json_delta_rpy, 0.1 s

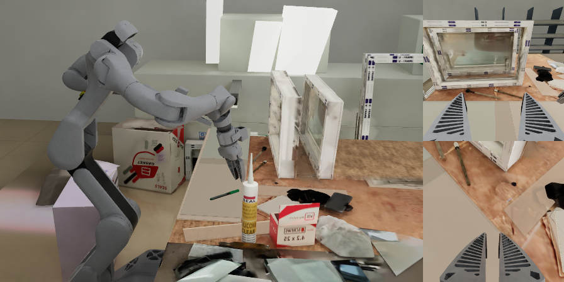R 490 -52 53, 25 19 -95, 73 -68 6, 26. L 340 257 207, 94 0 -35, 0 -100 -1, 119. Camera 544 -1768 840, -9 93 -34, 100 10 0

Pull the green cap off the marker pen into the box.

{"right": {"position": {"x": 0.1, "y": -4.1, "z": 0.4}, "rotation": {"roll": -0.2, "pitch": 0.3, "yaw": -0.4}, "grip": 0.23}}
